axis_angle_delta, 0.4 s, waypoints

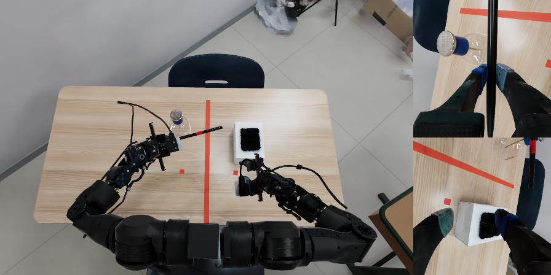R 245 -121 193, 49 53 -69, 74 15 65, 49. L 353 134 179, 55 -44 -71, -83 -26 -49, 11. Camera -30 11 1179, 37 -1 -93, 2 -100 1

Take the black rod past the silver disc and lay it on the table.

right position: 0.0 0.0 0.0; rotation: 0.57 -0.41 -0.71 0.1; gripper: 5.0
left position: -7.7 9.1 -9.7; rotation: -0.36 0.75 0.56 25.8; gripper: 0.0
